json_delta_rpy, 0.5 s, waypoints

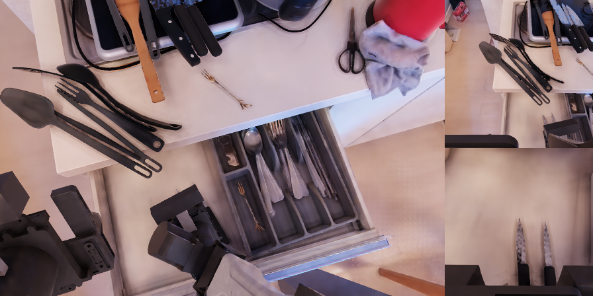R 313 93 50, 55 13 -82, 24 -97 0, 29. L 335 218 395, 71 3 -70, 4 -100 0, 74. Camera 287 39 792, 25 -6 -97, -25 -97 0

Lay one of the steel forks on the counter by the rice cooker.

{"right": {"position": {"x": 6.0, "y": -18.3, "z": 58.7}, "rotation": {"roll": 0.1, "pitch": -0.5, "yaw": -0.7}, "grip": 0.38}, "left": {"rotation": {"roll": 0.0, "pitch": 0.1, "yaw": 0.0}}}
